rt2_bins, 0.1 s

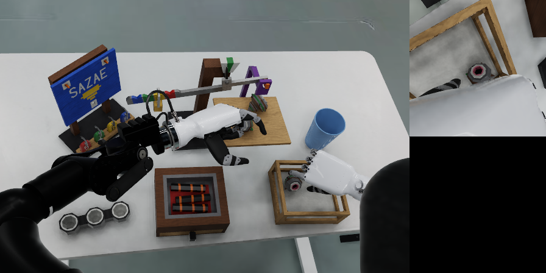R 382 -172 12, 8 40 -91, 47 79 39, 55, tips -45 112 187, -44 184 202, -49 123 148, -68 130 137, -88 137 128. L 373 -5 203, -49 -83 -25, 75 -55 36, 59, tips 35 101 189, 37 192 199, 43 125 148, 65 130 140, 85 134 133. Camera 21 201 850, 50 -15 -86, -7 -99 13

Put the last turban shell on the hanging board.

0 128 129 126 128 128 128 112 128 128 128 128 128 128 128 128 128 128 128 128 128 128 128 128 128 128 128 128 128 87 128 128 128 128 128 128 128 128 128 128 128 128 128 128 128
